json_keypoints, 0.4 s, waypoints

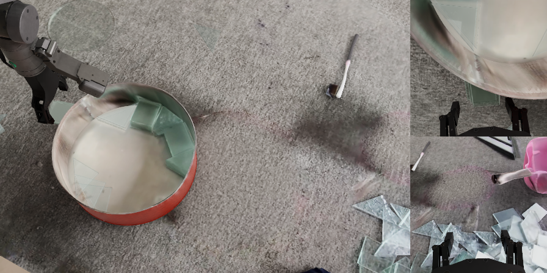R 476 -321 147, 79 23 -56, 27 -96 -2, 72. L 386 480 54, 0 1 -100, -96 -26 0, 72. Camera 135 10 826, 38 20 -90, 46 -89 0
{"right": {"points": [380.4, -348.7, 214.6, 463.3, -276.7, 147.7, 488.0, -365.8, 146.3]}, "left": {"points": [385.9, 479.2, 174.1, 341.9, 468.0, 54.0, 430.4, 492.1, 54.3]}}

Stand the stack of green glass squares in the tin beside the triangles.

{"left": {"points": [384.1, 479.0, 138.0, 340.0, 467.5, 17.9, 428.6, 491.8, 18.2]}}
